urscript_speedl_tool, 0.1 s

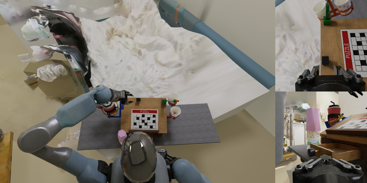R 67 1150 278, -86 1 51, 51 0 86, 0. L -51 914 553, 51 78 37, -1 43 -90, 37. Camera 1296, -1 83 56, 100 2 0

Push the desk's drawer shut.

speedl(in_tool([0.008, 0.046, 0.023, 0.00, 0.02, -0.05]), a=5) # right
rq_move(255) # right
speedl(in_tool([0.000, 0.000, 0.000, 0.00, 0.00, 0.00]), a=5) # left
rq_move(161) # left
